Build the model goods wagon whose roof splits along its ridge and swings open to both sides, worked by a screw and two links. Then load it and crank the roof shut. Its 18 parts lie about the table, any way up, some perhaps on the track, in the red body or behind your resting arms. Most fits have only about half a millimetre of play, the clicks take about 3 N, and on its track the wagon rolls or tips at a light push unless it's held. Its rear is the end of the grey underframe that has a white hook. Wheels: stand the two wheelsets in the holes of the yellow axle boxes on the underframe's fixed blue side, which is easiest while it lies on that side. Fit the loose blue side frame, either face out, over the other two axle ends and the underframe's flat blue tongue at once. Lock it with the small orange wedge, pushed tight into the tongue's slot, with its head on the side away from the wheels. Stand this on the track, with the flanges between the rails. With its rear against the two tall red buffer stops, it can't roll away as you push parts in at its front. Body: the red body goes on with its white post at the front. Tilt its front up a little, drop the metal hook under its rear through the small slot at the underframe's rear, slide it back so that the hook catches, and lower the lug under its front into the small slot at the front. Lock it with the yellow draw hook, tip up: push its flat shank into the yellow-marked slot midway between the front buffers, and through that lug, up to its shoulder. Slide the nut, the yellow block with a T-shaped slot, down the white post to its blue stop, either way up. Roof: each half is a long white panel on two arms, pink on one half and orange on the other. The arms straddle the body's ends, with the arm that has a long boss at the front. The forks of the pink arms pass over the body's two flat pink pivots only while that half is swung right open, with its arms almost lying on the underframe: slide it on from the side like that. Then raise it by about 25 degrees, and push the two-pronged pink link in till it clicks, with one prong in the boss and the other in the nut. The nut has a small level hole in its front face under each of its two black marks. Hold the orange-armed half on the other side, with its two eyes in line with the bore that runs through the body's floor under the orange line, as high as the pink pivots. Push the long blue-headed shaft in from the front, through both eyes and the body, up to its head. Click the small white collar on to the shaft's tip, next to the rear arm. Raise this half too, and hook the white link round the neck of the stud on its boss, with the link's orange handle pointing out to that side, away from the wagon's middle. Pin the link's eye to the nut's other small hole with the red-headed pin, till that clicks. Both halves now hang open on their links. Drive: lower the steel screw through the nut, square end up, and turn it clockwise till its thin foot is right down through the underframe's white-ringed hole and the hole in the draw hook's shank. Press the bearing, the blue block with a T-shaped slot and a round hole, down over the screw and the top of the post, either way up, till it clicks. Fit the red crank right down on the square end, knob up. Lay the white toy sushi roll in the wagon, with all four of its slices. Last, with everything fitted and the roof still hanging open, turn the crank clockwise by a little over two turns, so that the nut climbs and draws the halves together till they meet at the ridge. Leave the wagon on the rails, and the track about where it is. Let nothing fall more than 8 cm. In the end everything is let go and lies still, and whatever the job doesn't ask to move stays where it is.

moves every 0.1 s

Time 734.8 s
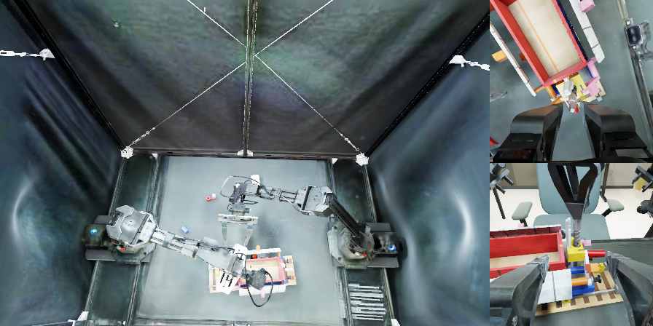C564 R495760297497516401400498503062 L495760274503600497537501593018

L500485500
L495477499500505500500
L492475498499510500500
L486481497499516500500
L481486496499520499500
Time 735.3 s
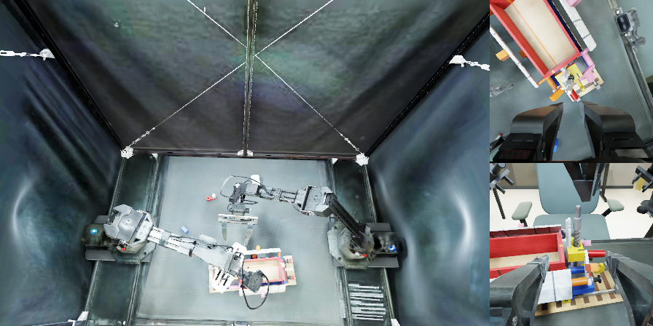C564 R495760297497516401400498503062 L492754274501600497547502588018

L477492496498522499500
L475497497498522500500
L475500500498521501509
L475501502498521501509
L474503503498522501509
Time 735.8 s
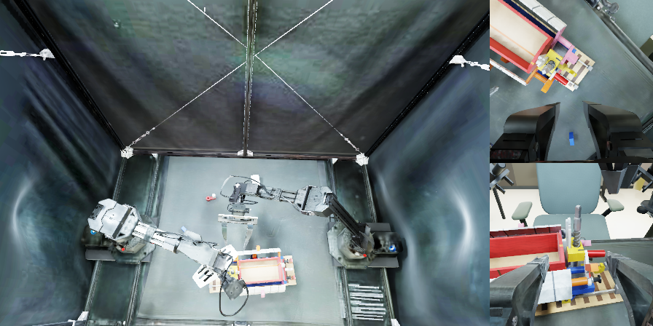C564 R495760297497516401400498503062 L482751274499600494576505565027

L474505505499522501500
L473508506498522502500
L473509508498521502500
L472511512498521502500
L472512515498521502500
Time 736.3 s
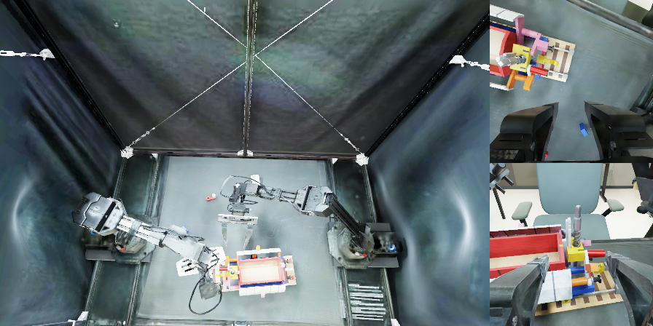C564 R495760297497516401400498503062 L471753277495600493594507533030

L472515518497520503508
L473517520496520503508
L472521524496519504509
L471522525496519504505
L481517517497511503500
